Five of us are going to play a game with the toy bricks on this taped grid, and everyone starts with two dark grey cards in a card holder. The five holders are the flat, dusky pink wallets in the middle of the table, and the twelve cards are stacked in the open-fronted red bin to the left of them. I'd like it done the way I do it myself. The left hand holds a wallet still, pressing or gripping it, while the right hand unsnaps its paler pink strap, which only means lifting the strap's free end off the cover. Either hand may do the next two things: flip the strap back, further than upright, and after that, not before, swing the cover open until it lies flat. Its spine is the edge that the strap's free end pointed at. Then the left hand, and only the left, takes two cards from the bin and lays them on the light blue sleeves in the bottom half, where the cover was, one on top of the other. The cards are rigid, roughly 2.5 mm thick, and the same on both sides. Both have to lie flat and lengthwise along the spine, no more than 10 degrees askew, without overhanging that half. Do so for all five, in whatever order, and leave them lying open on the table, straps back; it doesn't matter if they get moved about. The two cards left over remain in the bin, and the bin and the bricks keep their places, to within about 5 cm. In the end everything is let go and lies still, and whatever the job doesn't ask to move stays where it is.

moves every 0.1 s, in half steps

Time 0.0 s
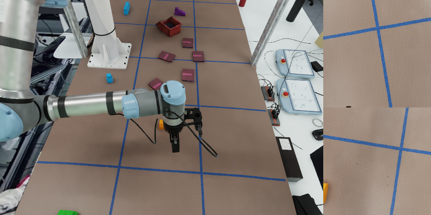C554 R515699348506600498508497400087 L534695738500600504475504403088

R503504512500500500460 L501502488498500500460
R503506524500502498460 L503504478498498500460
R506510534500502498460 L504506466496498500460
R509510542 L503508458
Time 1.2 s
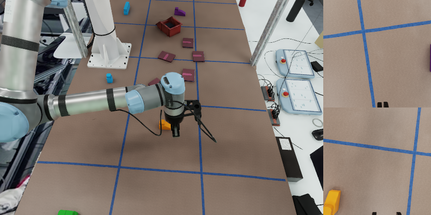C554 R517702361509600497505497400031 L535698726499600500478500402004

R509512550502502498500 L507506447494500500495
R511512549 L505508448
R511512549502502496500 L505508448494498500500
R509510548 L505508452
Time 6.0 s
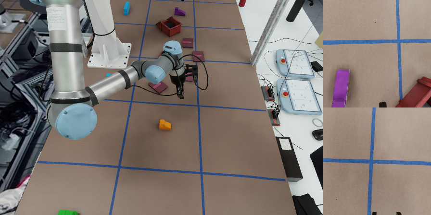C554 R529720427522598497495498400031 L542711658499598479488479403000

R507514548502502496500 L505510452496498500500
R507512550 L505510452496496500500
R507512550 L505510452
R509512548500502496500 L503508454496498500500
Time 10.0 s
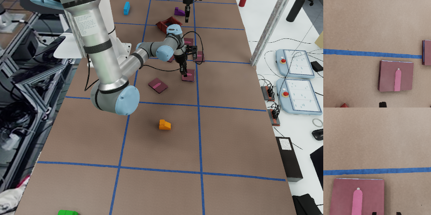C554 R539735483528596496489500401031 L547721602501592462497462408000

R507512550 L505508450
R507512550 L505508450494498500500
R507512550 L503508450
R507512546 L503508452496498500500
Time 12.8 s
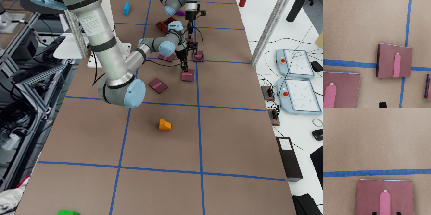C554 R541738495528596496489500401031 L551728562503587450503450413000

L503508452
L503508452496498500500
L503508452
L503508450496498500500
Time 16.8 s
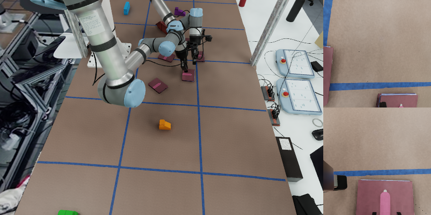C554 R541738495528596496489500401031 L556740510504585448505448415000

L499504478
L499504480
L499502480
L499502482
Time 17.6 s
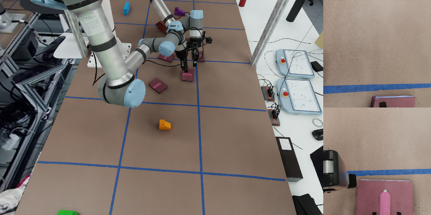C554 R541738495528596496489500401031 L557741507504585448505448415000

L497500486
L497500488
L499500488
L499500488
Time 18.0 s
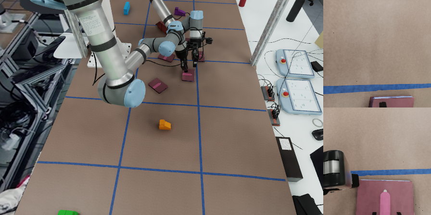C554 R541738495528596496489500401031 L557741506504585448505448415000

L499502488
L499502488
L497502488
L497500488
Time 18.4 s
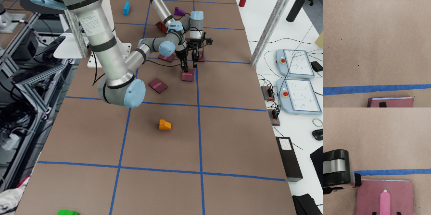C554 R541738495528596496489500401031 L557741505504585448505448415000

L497500488
L497500490
L498498492
L498498494
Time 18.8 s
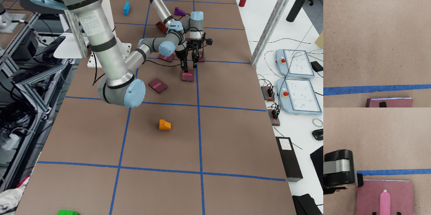C554 R541738495528596496489500401031 L557741504504585448505448415000

L498498496
L498498496
L498498496
L498498496
L498498496
L498498496
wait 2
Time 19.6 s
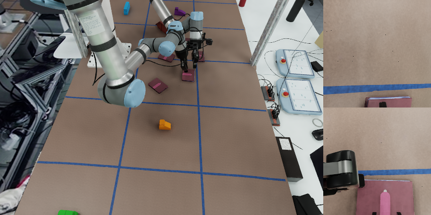C554 R541738495528596496489500401031 L556741504504585448505448415000

hold
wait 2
R506504500500500498493 L500508502
R512508499500500498493 L498516502
R516510499500500498493 L496520502
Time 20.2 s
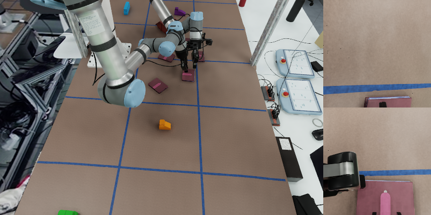C554 R542739495529596497489500401030 L556742503504585448505448415000

R518514499 L496522502
R520512499 L496522502
R518512499 L496520502
R518512499 L498518502
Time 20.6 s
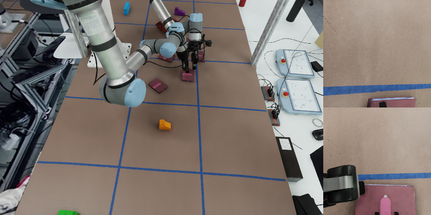C554 R544740495529596496489500401024 L556744504504585448505448415000

R512510499 L498512502
R510510499 L500508500
R508510500 L500506500
R508510500
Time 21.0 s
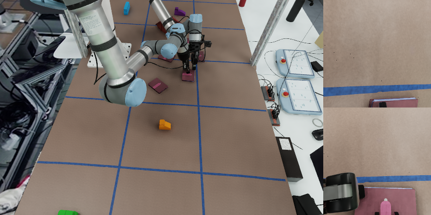C554 R545741495529596496489500401024 L556745504504585448505448415000

R508510500
R508510500
R506510500
R506508500
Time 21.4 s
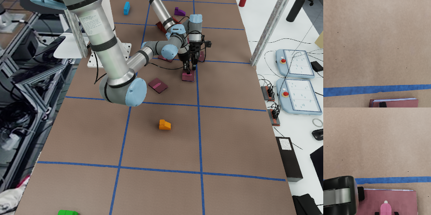C554 R546743494529596496489500401024 L556745504504585448505448415000

R504506500
R504506500
R504506500
R504506500
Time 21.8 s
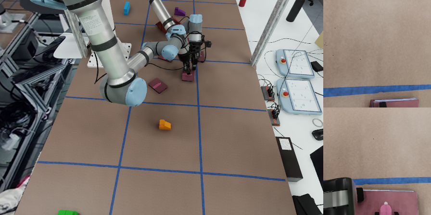C554 R546744494529596496489500401024 L556745504504585448505448415000

R502508500
R502508502
R502508502
R502508502
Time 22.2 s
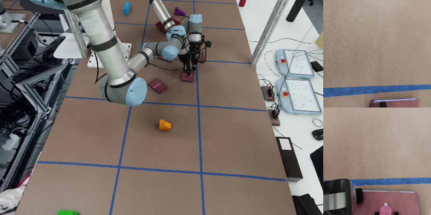C554 R547744494529596496489500401024 L556745504504585448505448415000

R502508502
R502508502
R500506502
R500506502
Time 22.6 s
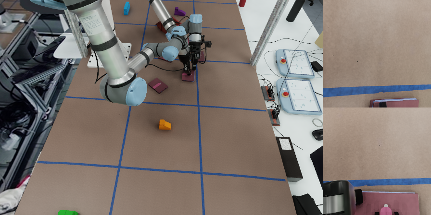C554 R547745494529596496489500401024 L556745504504585448505448415000

R500504502
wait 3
R498502502
R498504502 L500502502
R498504502
hold
hold
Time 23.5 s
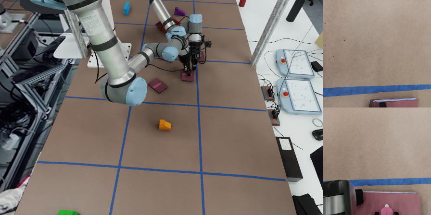C554 R547746494529596496489500401024 L556745504504585448505448415000

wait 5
R500500498 L500504500
R500502498 L500506500
L500504500
hold
hold
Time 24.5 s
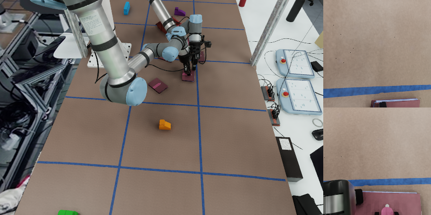C554 R547746494529596497489500401024 L556746504504585448505447415000

hold
hold
hold
R500502500
R500504500
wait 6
R498500500
R498498500
hold
hold
hold
hold
R500498502500500500475
R500498502500500500475
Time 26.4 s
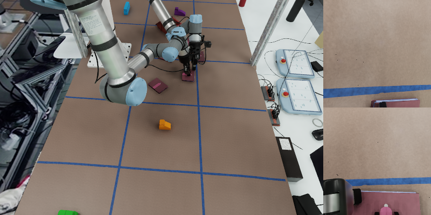C554 R547746494529596496489500401024 L556746504504585448505447415000

R500498502500500500475
hold
R500500502500500500483
R500500502500500500483
R500500502500500500483
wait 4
R500496502499500490490
R500492502499500480490
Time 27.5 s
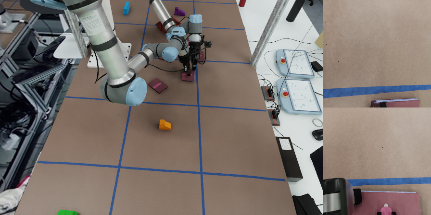C554 R547746494530595496489499401017 L556746504504585448505447415000

R498486502498500464490
R496480502495500452490
R494476502495500442490
R492474502494500436490
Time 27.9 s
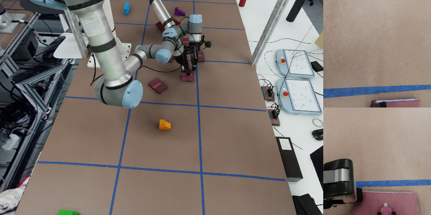C554 R546745494547588494489499401017 L556746504504585448505447415000

R490474503494500434490
R488474503494500432490
R490478503495500448490
R492484502498500464490
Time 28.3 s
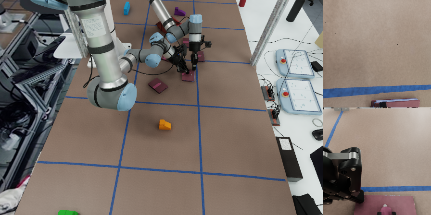C554 R545742494568573492489499401017 L556746504504585448505447415000

R496488502499500480490
R498494502499500490490
R498498502
hold
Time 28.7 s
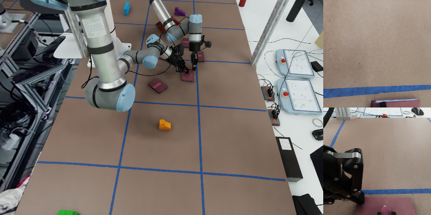C554 R545741494572569491489499401017 L556746504504585448505447415000

hold
hold
hold
hold
R500500502502500500514 L498490500
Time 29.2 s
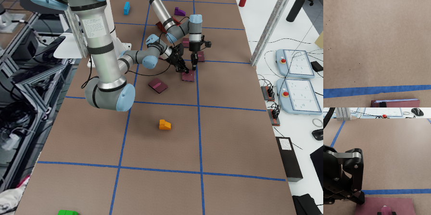C554 R545741494573568491489499401017 L556746504504585448505447415000

R500500502502500500514 L498480502
R500500502502500500514 L498470506
R502500502500500500514 L498460508
R502500502500500500513 L503456514
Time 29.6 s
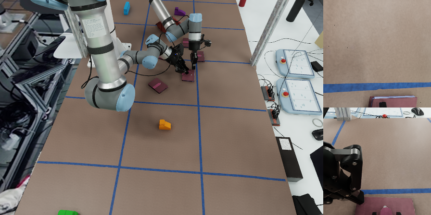C554 R544741495572568492489500401031 L555743504503585448505448415000

L505454520
R508502502501500516500 L504458526
R514502499504500530500 L502462532
R524504499505500544500 L502468536
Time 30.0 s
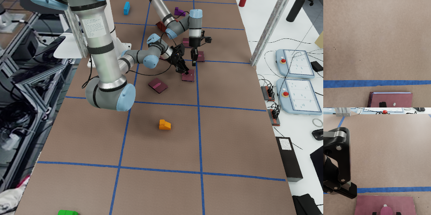C554 R545742495569572492489500401031 L555739507503585448505448415000

R530502498507500554500 L502470540
R532504498507500554500 L503474542
R534504496507500552500 L501476542
R536508494505500550500 L501480542500498500500
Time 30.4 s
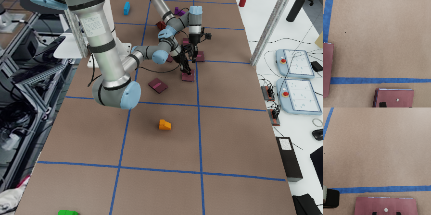C554 R548743494551586494489500401031 L555736512503585448505448415000

R536508494505500550500 L501482542502496502500
R532510492505500554500 L499484542502494502500
R525508490507500556500 L499484542504494502500
R519508483507502556500 L497484542504494502500
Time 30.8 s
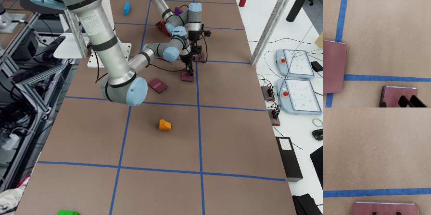C554 R551745493531595496489500401031 L554735517504586449507449414000

R513506475507502556500 L497484542506494502500
R500500474505502544500 L495484544506494502500
R490492475504500532500 L495486544506492502500
R485482483503500518500 L493486545506492502500
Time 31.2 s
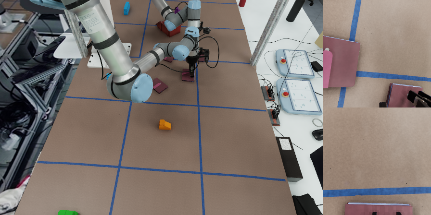C554 R551745490512599498489500401031 L553733522504587451510451413000

R483476489503500510500 L493486545506492502500
R482472495 L491486545506492502500
R480470497 L491486545506492502500
R478470499 L491486545506492502500
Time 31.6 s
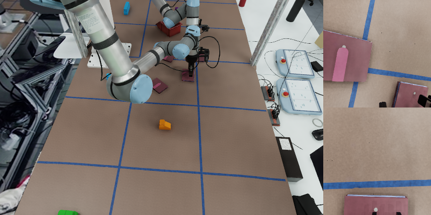C554 R548742490508600499489500401031 L551732527505588454513453412000

R476472499 L489486545506494502500
R472476502500506500500 L489486543506494502500
R468482504500510500500 L488486541506494502500
R464488504500518500500 L488486541506494502500
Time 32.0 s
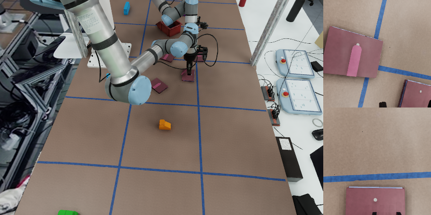C554 R545739490508600499487500401031 L550731532505590456516456412000

R462492504502524500500 L488488541506492502500
R462496504502530498500 L488488541506492502500
R462500504502534498500 L486488541506492502500
R462502504504538498500 L486488539506492502500
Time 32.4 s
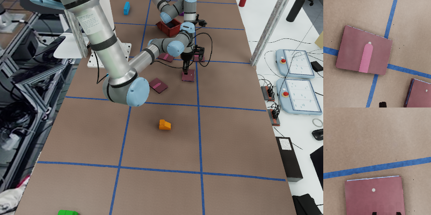C554 R541739490509600499477501403031 L548730537505591458518458411000

R462504504504542496500 L486488539506494502500
R462506504504544496500 L484488539506494502500
R462506504504544496500 L484490539506494502500
R464508506504544496500 L484490541506494502500
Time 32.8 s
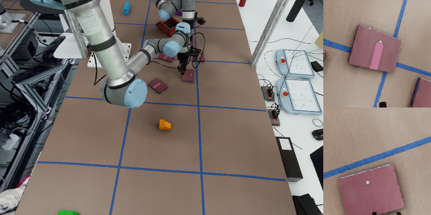C554 R536739491510599499458503409031 L546729542506592461521461410000

R466510506504542494500 L484490539506494502500
R474508506504532496500 L488492531504494502500
R476510505504530496500 L488492529504494502500
R478510505504528496500 L488492527504494502500
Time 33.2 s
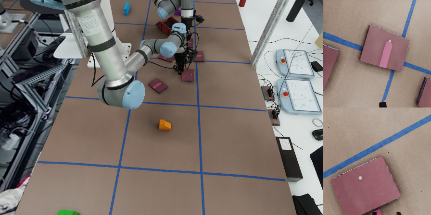C554 R532741491512599499445505417031 L544729546506593463524463410000

R480510505504524496500 L489492525
R480510505502524496500 L487492523
R482510505502522496500 L489494523502496500500
R482510503502520496500 L489494521
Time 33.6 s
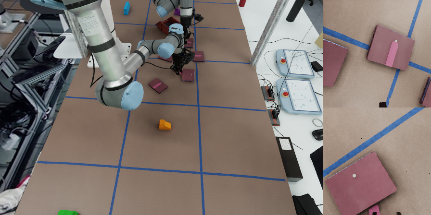C554 R530742492513599498437507423031 L542728549506593465526464410000

R484510503502518496500 L489494519504496500500
R486510503502516496500 L489496517
R488508503502514496500 L491496515
R490508503502512496500 L491496515502498502500
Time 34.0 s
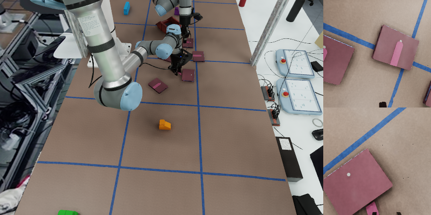C554 R528743492514599498432508427031 L541728552506594466527466410000

R490508503502510496500 L493496512
R492508502502510496500 L493496510502498502500
R492506502502508496500 L493494510
R494504502502508498500 L494494508
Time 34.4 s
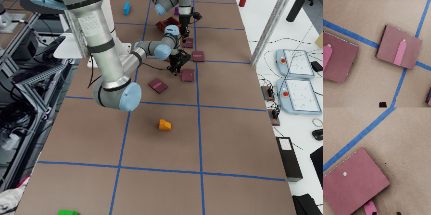C554 R527744492516599498429510430031 L540728553506594467528467410000

R496504502 L494494508
R496502502 L496496506
L496496506502498500500
R498502502500502498500 L496496506
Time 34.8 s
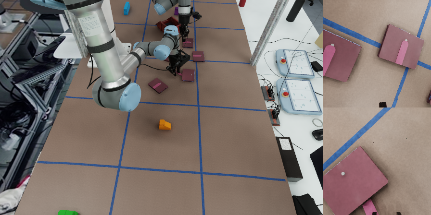C554 R526745492516599498428510432031 L540728554506594467528467410000

L496496506
R500502502 L496496506
R500502502500502498500 L496496506
R498502502 L496496506
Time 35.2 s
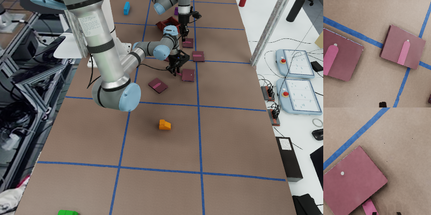C554 R526745493517599498427511432031 L539727555506595468529468410000

L494496506500498500500
R498502500500502498500 L494496506
L494496504
L496498502
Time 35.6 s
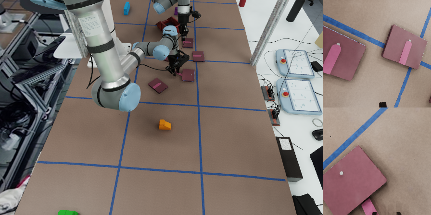C554 R526745493517599498427511433031 L539727556506595468529468410000

hold
hold
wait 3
R506500500504516494500 L494496508502498502500
R510498495505530486500 L489496519504496502500
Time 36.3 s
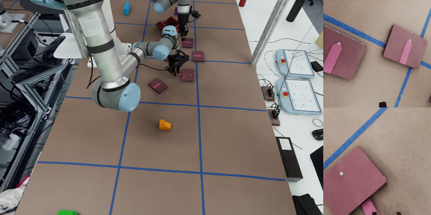C554 R526745493518598498426512433031 L539727556506595468529468410000

R516498493507542478500 L484496529506494502500
R517498491508548473500 L480496535506494502500
R519498491510550471500 L478496539506494502500
R519498491512552469500 L478496539506494502500
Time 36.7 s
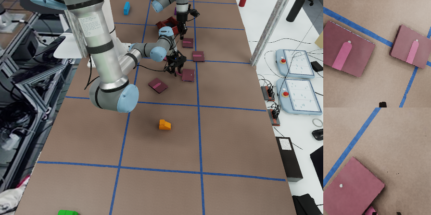C554 R528745492528596496416522450031 L536727560506595471532470410000

R519498491514552469500 L478498541506494504500
R519498491516552469500 L478498541506492504500
R519498491518552469500 L478498541506492504500
R519498491520552469500 L478498541506492504500
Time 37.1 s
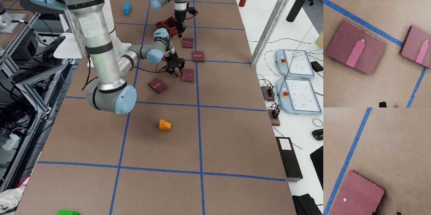C554 R530745491539592495411536471031 L534726565506596473535473410000

R520498493522552469500 L478498541506494502500
R520500493524550468500 L478498539506494502500
R526502492526550468500 L478498539506494502500
R529506490526550468500 L478498539506494502500
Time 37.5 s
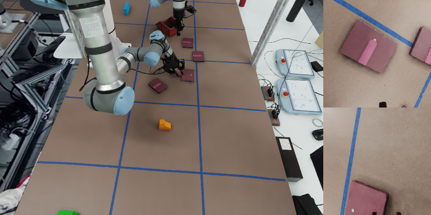C554 R533744490550586494413550494031 L531726570506597476538476411000

R529510490521538475500 L478498541508494502500
R526514492513526483500 L478498541508492502500
R524512495507514490500 L478498541508492504500
R524510495504508496500 L478498541506492504500
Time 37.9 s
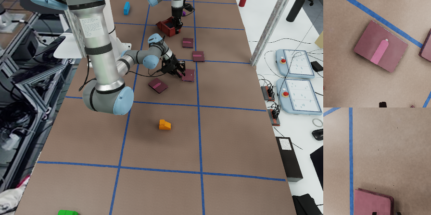C554 R536746489556582493418557509031 L528726575506598479541479411000

R524504499 L480498539506494504500
R526502496 L480498539506494502500
R526494496 L480500539506494502500
R524490497 L480500539506494502500
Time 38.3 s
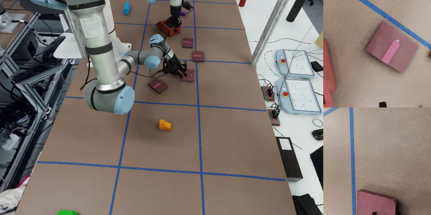C554 R538746489557582493419557510031 L526725579505598481543481412000

R520484497 L480500541506494502500
R518480497 L480500541506494504500
R516478497 L480500541506494504500
R514476497 L482500539506494504500
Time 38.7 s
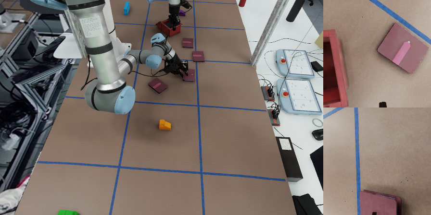C554 R540744489557582493419557510031 L524725584504599484545484412000

R514472499 L482500539506494502500
R516470499 L482500539506492502500
R518466501 L482500539506492502500
R522466501 L482500539506492502500
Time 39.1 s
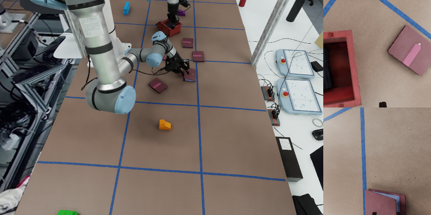C554 R542741489557582493419557510031 L521725589504599487548487413000

R524466501 L482500539506494502500
R526466500 L482500541506494502500
R526468500 L482500541506494502500
R528470500 L482500541506494504500
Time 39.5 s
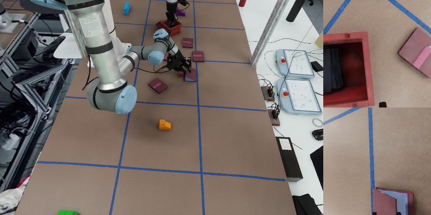C554 R545737489557582493419557510031 L519725594504599490551489414000

R530472500 L482502539506494504500
R534474500 L482502539506494504500
R536476502 L482502539506494504500
R536478502 L482500539506494502500
